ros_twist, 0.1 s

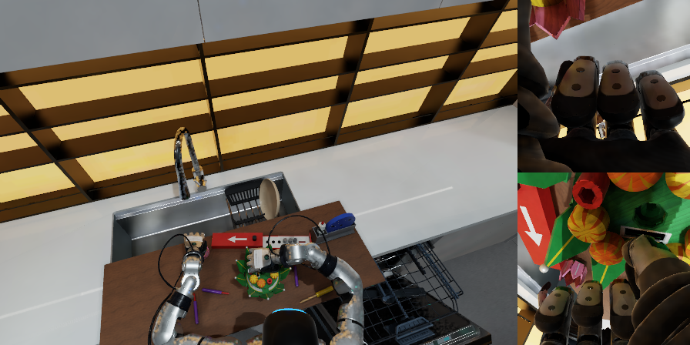R 254 71 142, -3 4 -100, 5 -100 -5, 2, tips 16 -98 138, 12 -110 135, 12 -90 92, 28 -90 92, 44 -95 87. L 350 298 85, 1 17 -99, 100 7 2, 65, tips -14 73 140, -15 157 134, 0 97 84, 14 99 85, 28 102 82. Camera -56 61 1038, 63 1 -78, 1 -100 -1

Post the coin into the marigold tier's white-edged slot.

right_twist: {linear: {x: 0.000, y: -0.003, z: -0.009}, angular: {x: 0.00, y: 0.00, z: 0.00}}
right_gripper: {position: 0.000}
right_thumb: {thumb_x: 0.000, thumb_y: 0.000, thumb_z: 0.000}
right_index: {index_x: 0.000, index_y: 0.000, index_z: 0.000}
right_middle: {middle_x: 0.000, middle_y: 0.000, middle_z: 0.000}
right_ring: {ring_x: 0.000, ring_y: 0.000, ring_z: 0.000}
right_little: {little_x: 0.000, little_y: 0.000, little_z: 0.000}
left_twist: {linear: {x: 0.000, y: 0.000, z: 0.000}, angular: {x: 0.00, y: 0.00, z: 0.00}}
left_gripper: {position: 0.068}
left_thumb: {thumb_x: 0.000, thumb_y: 0.000, thumb_z: 0.000}
left_index: {index_x: 0.000, index_y: 0.000, index_z: 0.000}
left_middle: {middle_x: 0.000, middle_y: 0.000, middle_z: 0.000}
left_ring: {ring_x: 0.000, ring_y: 0.000, ring_z: 0.000}
left_little: {little_x: 0.000, little_y: 0.000, little_z: 0.000}
